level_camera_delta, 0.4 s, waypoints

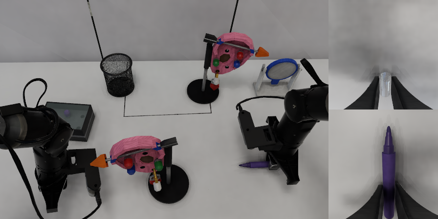R 253 610 315, 0 100 0, -4 0 100, 14. L -259 604 254, -26 96 -6, 23 0 -97, 15. Camera 623, -1 78 62, 100 1 0

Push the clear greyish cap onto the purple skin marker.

R488451503498505507486 L482454500501496492485
